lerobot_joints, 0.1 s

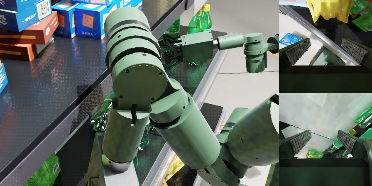R joints 92 -70 44 99 -57 -21 -39, 506 -199 178, 89 42 -18, 3 -44 -90, 75. L joints -112 -121 92 -140 49 139 -5, 335 422 170, 24 -1 -97, 60 -79 16, 85. Camera 131 705 685, 33 -77 -55, -92 -40 0
{"right_j1.pos": 92.1, "right_j2.pos": -70.3, "right_j3.pos": 44.2, "right_j4.pos": 98.7, "right_j5.pos": -57.1, "right_j6.pos": -21.4, "right_j7.pos": -39.1, "right_grip.pos": 88, "left_j1.pos": -112.1, "left_j2.pos": -121.1, "left_j3.pos": 92.4, "left_j4.pos": -139.6, "left_j5.pos": 49.3, "left_j6.pos": 139.1, "left_j7.pos": -4.8, "left_grip.pos": 100}

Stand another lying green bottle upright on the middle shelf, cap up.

{"right_j1.pos": 93.5, "right_j2.pos": -76.7, "right_j3.pos": 48.0, "right_j4.pos": 95.8, "right_j5.pos": -46.0, "right_j6.pos": -22.8, "right_j7.pos": -30.7, "right_grip.pos": 90, "left_j1.pos": -112.1, "left_j2.pos": -121.1, "left_j3.pos": 92.4, "left_j4.pos": -139.6, "left_j5.pos": 49.3, "left_j6.pos": 139.1, "left_j7.pos": -4.8, "left_grip.pos": 100}
